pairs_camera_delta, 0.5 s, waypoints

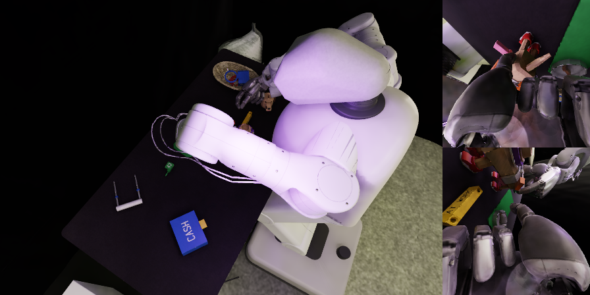R 84 -177 1193, -47 88 -8, 30 7 -95, 20, tips -45 -80 198, -43 -106 197, -25 -77 96, -5 -81 91, 14 -87 80. L -9 -47 1131, 26 48 84, -3 -87 50, 55, tips -48 64 200, -48 131 199, -22 72 103, -2 75 100, 16 82 87. Camera 1045, 0 -51 -86

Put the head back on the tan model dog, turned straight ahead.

R: position x=+23 y=-13 z=+14 rotation rx=+14.0 ry=-8.3 rz=-13.9 grip=+7 thumb thumb_x=-1 thumb_y=+2 thumb_z=+1 index index_x=-1 index_y=-3 index_z=+1 middle middle_x=+0 middle_y=+0 middle_z=+0 ring ring_x=+0 ring_y=+0 ring_z=+0 | L: position x=+0 y=+0 z=+0 rotation rx=+0.0 ry=+0.1 rz=+0.0 grip=-15 thumb thumb_x=+0 thumb_y=-1 thumb_z=+0 index index_x=+0 index_y=-1 index_z=+0
